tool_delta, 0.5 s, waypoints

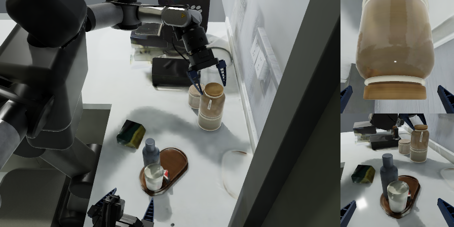R -100 701 369, 27 26 93, 96 0 -28, 100. L 163 721 837, 33 71 -62, 88 0 48, 100. Camera 912, 0 72 70, 100 0 0

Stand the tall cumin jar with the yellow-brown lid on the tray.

R500500500500500500501 L500500511499500499449
